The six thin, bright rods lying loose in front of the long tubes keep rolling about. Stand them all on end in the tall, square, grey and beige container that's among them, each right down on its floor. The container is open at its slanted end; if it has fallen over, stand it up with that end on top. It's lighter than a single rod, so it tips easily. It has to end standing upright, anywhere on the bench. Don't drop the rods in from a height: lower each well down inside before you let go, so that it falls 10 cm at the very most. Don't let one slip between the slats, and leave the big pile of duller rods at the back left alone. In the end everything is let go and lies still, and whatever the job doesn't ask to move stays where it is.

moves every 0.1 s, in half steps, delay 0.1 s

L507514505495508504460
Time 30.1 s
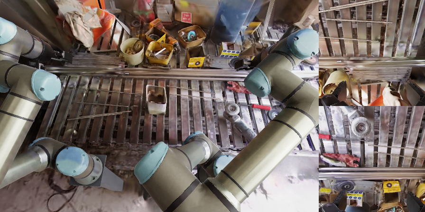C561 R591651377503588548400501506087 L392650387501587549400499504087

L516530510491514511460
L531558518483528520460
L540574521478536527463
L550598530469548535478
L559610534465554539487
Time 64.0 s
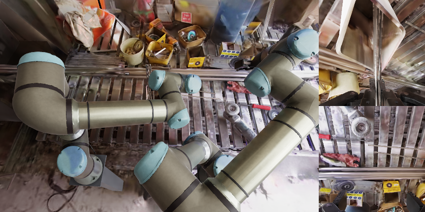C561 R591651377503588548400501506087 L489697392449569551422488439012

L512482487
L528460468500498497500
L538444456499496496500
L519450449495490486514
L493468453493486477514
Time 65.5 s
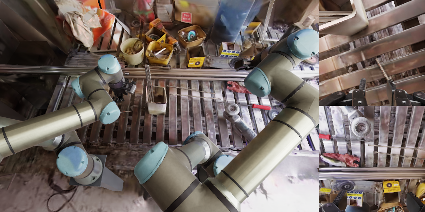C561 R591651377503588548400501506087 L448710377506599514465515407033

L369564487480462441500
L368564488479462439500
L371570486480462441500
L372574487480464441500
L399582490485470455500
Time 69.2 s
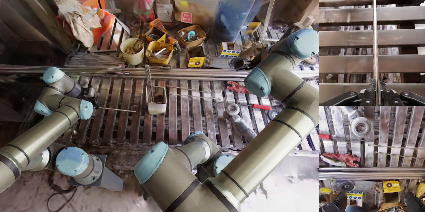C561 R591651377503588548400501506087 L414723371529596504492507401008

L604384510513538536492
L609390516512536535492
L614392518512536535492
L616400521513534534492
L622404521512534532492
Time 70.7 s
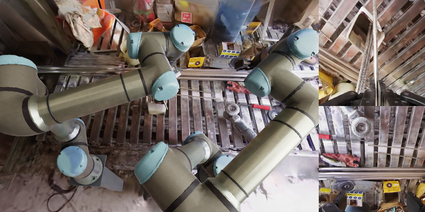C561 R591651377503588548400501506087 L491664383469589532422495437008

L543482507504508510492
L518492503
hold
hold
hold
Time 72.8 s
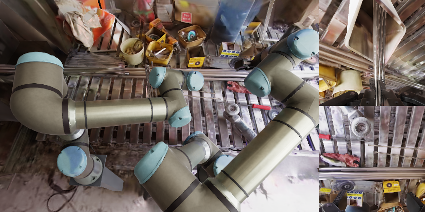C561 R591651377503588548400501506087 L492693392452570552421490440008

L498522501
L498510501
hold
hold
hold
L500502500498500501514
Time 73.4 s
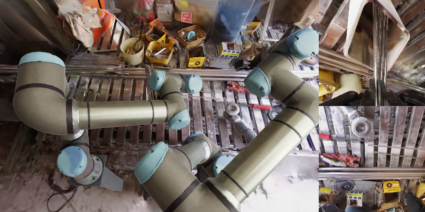C561 R591651377503588548400501506087 L492697392452571552421490440008

L500500500498500501512
L506490492500500500512
L514480485
L531450465
L541428453
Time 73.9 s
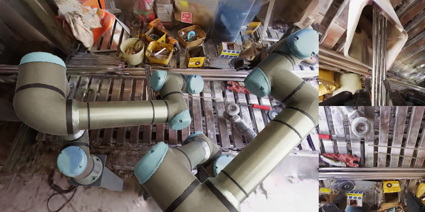C561 R591651377503588548400501506087 L493695390451570552421490440019

L520410462497506500514
L490410482496510498514
L437414516495516497513
L408418535495518494500
L376424547492520494500
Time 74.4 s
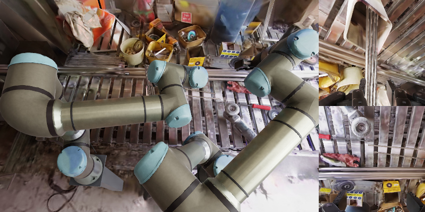C561 R591651377503588548400501506087 L491677386456572553417489445033

L372426542492522494500
L364430536492524494500
L362436530492526494500
L357442521491526492500
L354448516491526492500
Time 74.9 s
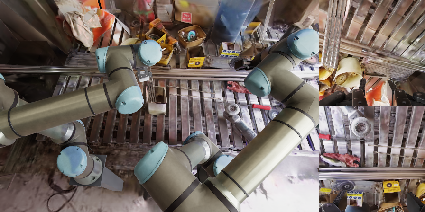C561 R591651377503588548400501506087 L462661395469578555408491462033

L351456505491526492500
L348460500490526495500
L346468488490526495500
L347474482491526492500
L349484473491526492500
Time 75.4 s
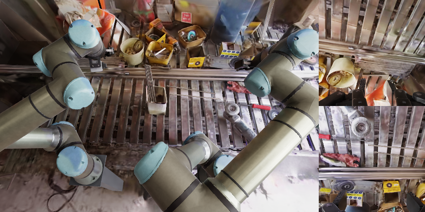C561 R591651377503588548400501506087 L428652395485583554402493482033

L352488470491526492500
L375494469493522495500
L394498470493518495500
L421502473495514497500
L429502477495512497500
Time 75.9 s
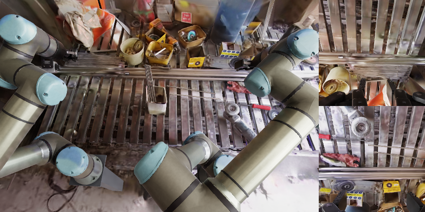C561 R591651377503588548400501506087 L399650389498587550400498500033

R492514507495492497460 L460500487499508498500
R485530513489484491460 L483500496
R467560526480470483460
R458580534472460477463
R442606546464446471478
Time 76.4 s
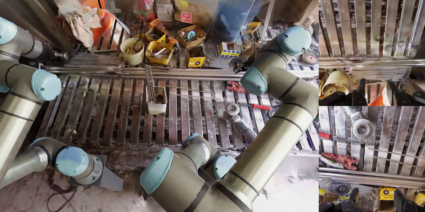C561 R587657379504591541401508493049 L392650387501587549400499504033

R437618552460438466489
R430628556456434464500
R432628556456436464500
R432628556454436463500
R432626556457434463500
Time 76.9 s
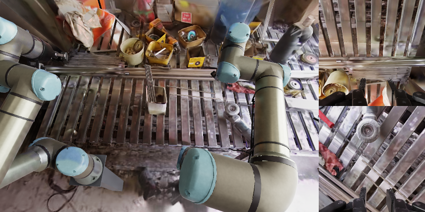C561 R573684391516598514420521444033 L392650387501587549400499504033

R431624558456434464500
R432624556456434464500
R434626558456436464500
R435630557457436463500
R449628548467448471500
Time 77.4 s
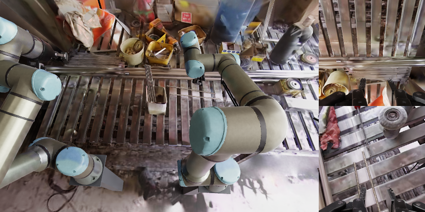C561 R558712404541591496465512407033 L392650387501587549400499504033

R459624536473460478500
R479592518485480489500
R487566509492490494500
R498526504
R500514500
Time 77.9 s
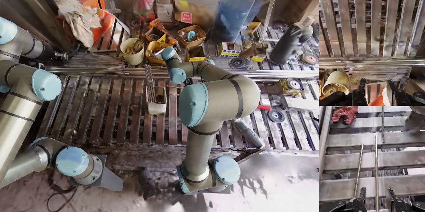C561 R551734410554584493487500401033 L392650387501587549400499504033

hold
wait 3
R494512500500500503500
R486522499501500504500
R469552495501500510500
R457572493502500514500
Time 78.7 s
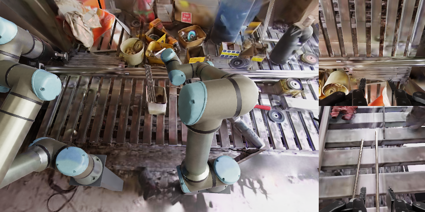C561 R550737410553585493488500401033 L392650387501587549400499504033

R459578493501500513500
R470568497501500510500
R487546498
R493534498
R499514498
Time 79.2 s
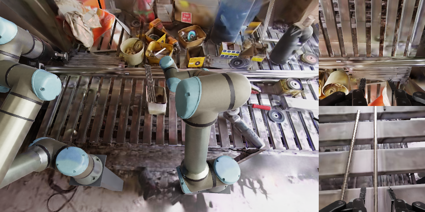C561 R543751409546589494488500401033 L392650387501587549400499504033

R500508500
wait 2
R500502500
R500504500
R500506500
R499506498
R499506498
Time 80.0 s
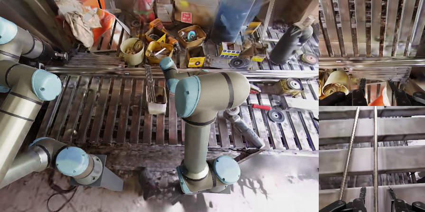C561 R543753409546589494488500401033 L392650387501587549400499504033

R500506500
R500506500
R500504500
R500504500
R500504500
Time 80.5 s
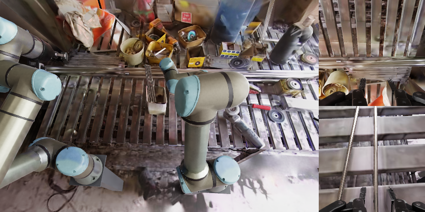C561 R543754409546589494488500401033 L392650387501587549400499504033

R500506500
R500506500
R500506500
R500500500
hold
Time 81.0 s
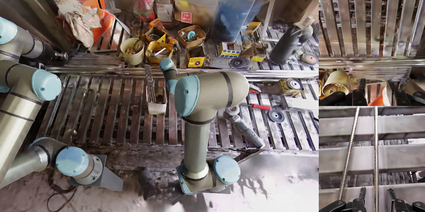C561 R544754409546588494488500401033 L392650387501587549400499504033

hold
hold
R498502501500500500467
R498502501502500499467
R498502501502500499469
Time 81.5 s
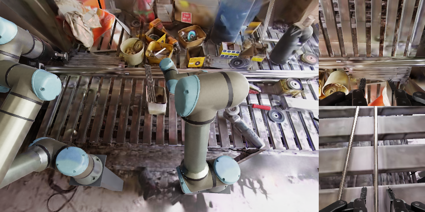C561 R544754409546588494488500401023 L392650387501587549400499504033

R499502498500500500484
R499498496498500501492
R499498498500500500492
R499498498500500500492
hold
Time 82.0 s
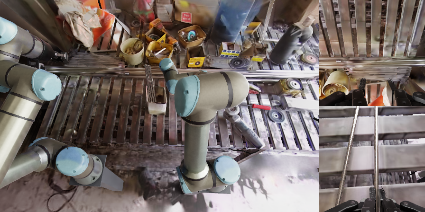C561 R543754409546588494488500401007 L392650387501587549400499504033

hold
R500484500
R500470500
R492432499501502502492
R486404502504504505492
R460374500508512515492
R443368499510518521492
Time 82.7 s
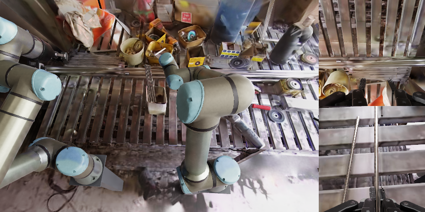C561 R542742408545589494486501401007 L392650387501587549400499504033

R426362498514524528492
R424362495515524527492
R426362491516526531492
R424362486518528532492
R428362481519530537492
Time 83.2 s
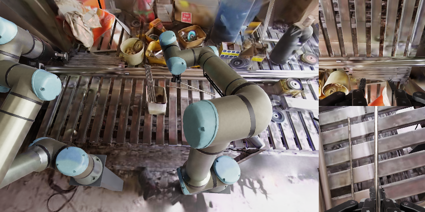C561 R526712407524597498468506406007 L392650387501587549400499504033

R429362477519532537492
R433362468521534540492
R433364463523538541492
R436368447525540547492
R436376436525544550492
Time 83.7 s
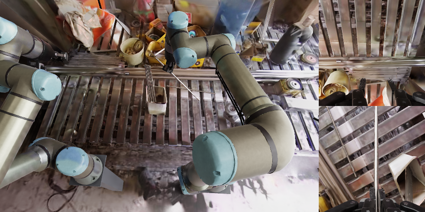C561 R510681400495599511442506419007 L392650387501587549400499504033

R448400428524540548492
R457420429521538543492
R471450443516526531492
R479464455513522524492
R489484478508510512492
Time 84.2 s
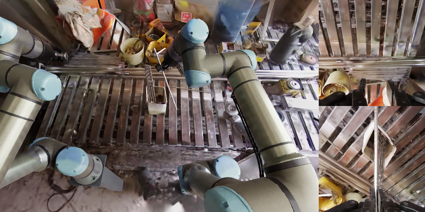C561 R500663386470590532421496438007 L392650387501587549400499504033

R495492488502504506492
hold
hold
hold
hold
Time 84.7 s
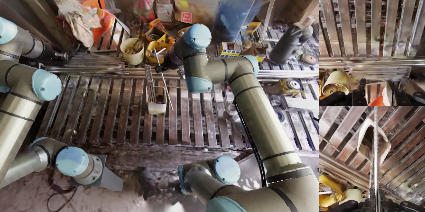C561 R499661384468588534420494440007 L392650387501587549400499504033

R492490509508500506492
R486480517514500509492
R474464534530500522492
R465452542539500530492
R468476539539500530492
R476504527528500523492
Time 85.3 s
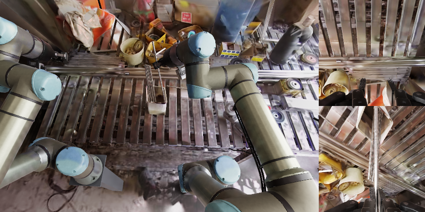C561 R494655390456575550421494439007 L392650387501587549400499504033

R492562509515502511492
R500596500505502506492
R505624496
R504624499496500498492
R503620503492500497492
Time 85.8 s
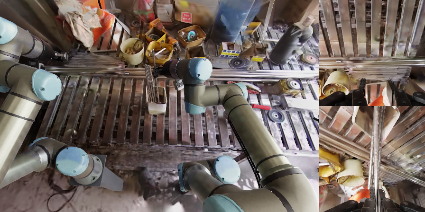C561 R493671392451566557421493439007 L392650387501587549400499504033

R502618506489500494492
R500598506490500495492
R500582503493500495492
R500554500
R500544500
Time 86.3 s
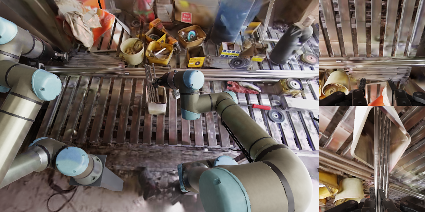C561 R493694393454571552420492440007 L392650387501587549400499504033

R499522498
R499512498
hold
hold
hold
R502500499500500500514
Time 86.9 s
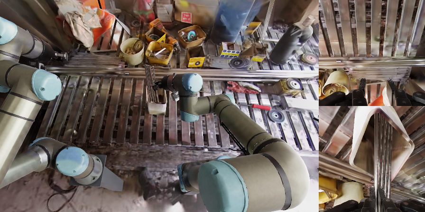C561 R493698393454572552420492440007 L392650387501587549400499504033

R502500499500500500512
R506490492500500500512
R512482487
R532458470
R545442458499498498500
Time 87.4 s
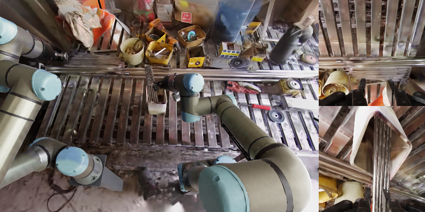C561 R495696392454572552420492440019 L392650387501587549400499504033

R562450467491492487514
R566472487485486476514
R572516528476476457512
R575544549471470448500
R579572572466466440500
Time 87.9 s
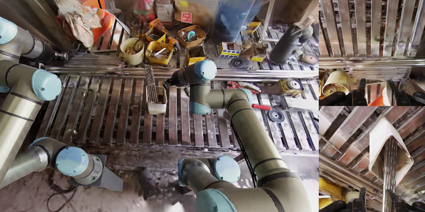C561 R508690389463584539426499432033 L392650387501587549400499504033

R579576575465466438500
R578580578466466437500
R577578576463464437500
R580578576465466438500
R578576578463466437500
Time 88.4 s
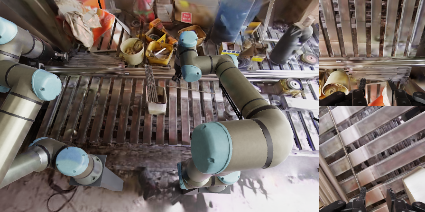C561 R526707406503600509450509414033 L392650387501587549400499504033

R578582578465466438500
R576586577463464437500
R562592562469472450500
R546594547477478462500
R525576523489490481500
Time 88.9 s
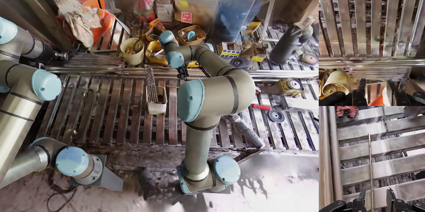C561 R542726422547588490476502403033 L392650387501587549400499504033

R512554514495494491500
R503524503
R500512500
hold
hold
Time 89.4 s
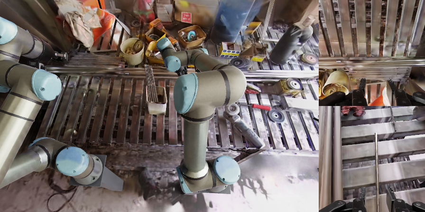C561 R545735425553584489479500402033 L392650387501587549400499504033

hold
R494514500
R487526501500500503500
R469556501502500509500
R457576500503502513500
R462584499502502511500
R476574500501502507500
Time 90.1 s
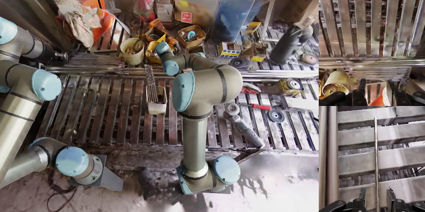C561 R539745425548587489479500402033 L392650387501587549400499504033

R492550499
R497534500
R500514500500500500467
R500506500500500500467
R500500500500500500469
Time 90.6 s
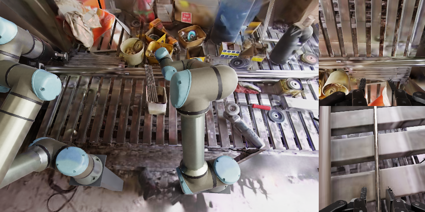C561 R537754425546588489478500402023 L392650387501587549400499504033

R500500500500500500484
R500500500500500500493
R500500500500500500492
R500486500500500500492
R500472500
R493432498503502503492
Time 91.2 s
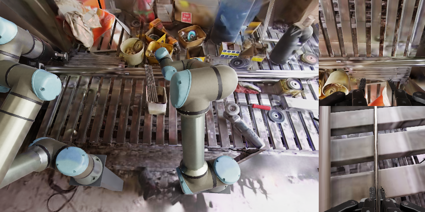C561 R537753424546588489478499402007 L392650387501587549400499504033

R486402499504504505492
R464370492509510513492
R448362487513516521492
R433356478518522527492
R432358477518522530492
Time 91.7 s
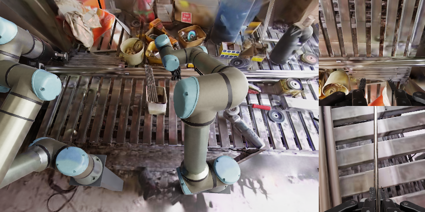C561 R531730422537592491471502404007 L392650387501587549400499504033

R431358470519524531492
R433358466520524533492
R436360457522528534492
R438360453520528535492
R442366442523530538492
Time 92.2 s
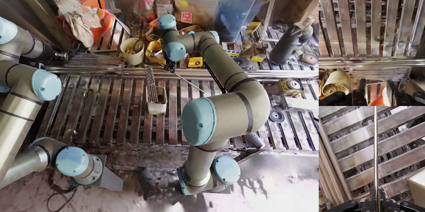C561 R516699415512599501452507412007 L392650387501587549400499504033

R445368434524532540492
R446376420527536543492
R448382410527536546493
R457408408524534543492
R465426414523530538492
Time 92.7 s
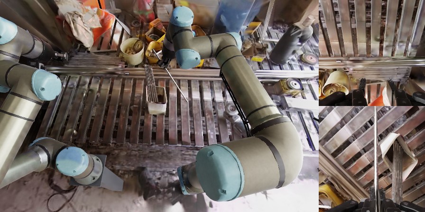C561 R503671398483596520430502429007 L392650387501587549400499504033

R476454433517522528492
R482466446514516522492
R492484473508508512492
R497492487504504505493
hold
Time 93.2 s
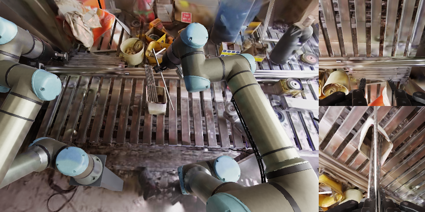C561 R499662385469589534420495440007 L392650387501587549400499504033

hold
hold
hold
R495488507507500505492
R489478515512500511492
R477458528528500523492
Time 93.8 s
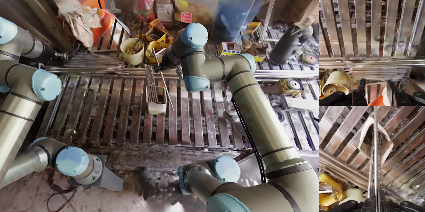C561 R498661386468588536420496440007 L392650387501587549400499504033

R471448536539500532492
R474472531539500530492
R483502523528500523492
R495560507515500511492
R504592499508500506492
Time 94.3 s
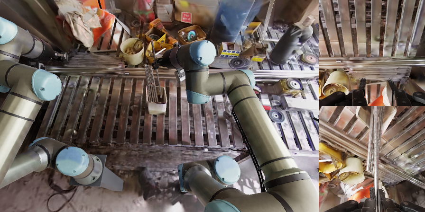C561 R493657392453569555421495438007 L392650387501587549400499504033

R509622495499502498492
R510624499496502498492
R508620503490500495492
R505616503490500495493
R502596506490500495492
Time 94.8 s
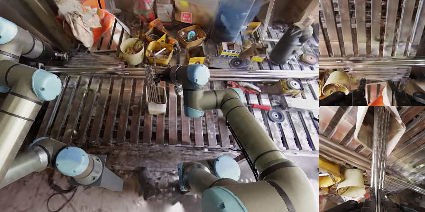C561 R495682392453570554421494439007 L392650387501587549400499504033

R503582503495500497492
R503556503
R501544502
R500522500
R500510500
